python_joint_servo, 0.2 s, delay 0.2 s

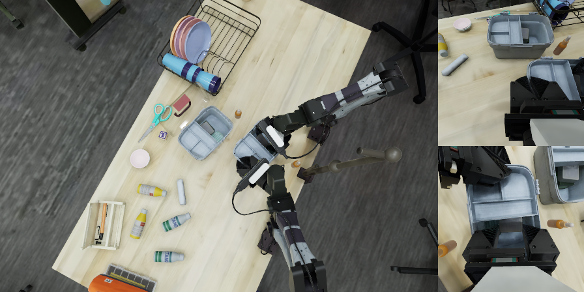R joints 46 61 29 -22 -1 -22, 196 -40 64, 39 44 -81, 89 -41 20, 56. L joints -53 51 14 1 -29 -19, 241 81 92, 82 -27 -51, -32 -95 -1, 4. Camera 239 257 1244, 9 -16 -98, -90 -45 -1
right.servo_j([0.799, 1.061, 0.503, -0.389, -0.022, -0.388])
right.gripper.move(0.056)
left.servo_j([-0.921, 0.887, 0.244, 0.019, -0.508, -0.328])
left.gripper.move(0.004)

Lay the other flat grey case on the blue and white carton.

right.servo_j([0.813, 1.081, 0.494, -0.328, -0.007, -0.372])
right.gripper.move(0.015)
left.gripper.move(0.000)
